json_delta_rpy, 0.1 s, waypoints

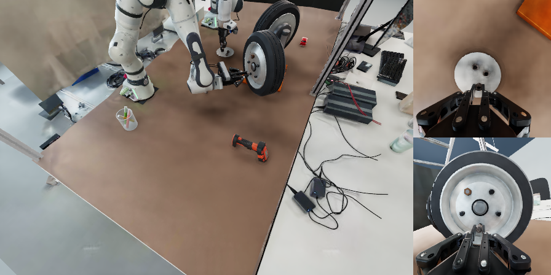R 576 -210 148, 67 74 0, 72 -65 -25, 20. L 255 117 47, -1 0 -100, 67 -74 -1, 20. Camera 853 -1130 863, -29 48 -83, 87 50 -2

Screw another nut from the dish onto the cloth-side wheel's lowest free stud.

{"right": {"position": {"x": 2.4, "y": 1.7, "z": -2.8}, "rotation": {"roll": 0.0, "pitch": 0.2, "yaw": -0.2}, "grip": 0.00}, "left": {"position": {"x": -0.2, "y": 0.4, "z": 25.1}, "rotation": {"roll": 0.2, "pitch": -0.4, "yaw": -0.2}, "grip": 0.00}}
